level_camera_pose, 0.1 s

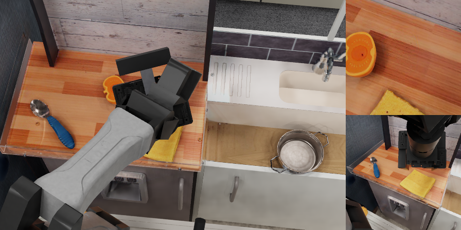R -35 955 460, -14 77 62, 96 -4 26, 74. Camera 1128, 0 90 44, 100 0 0
R491739365486577562596496526074

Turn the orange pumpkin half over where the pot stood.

R480738366477572565594500533074
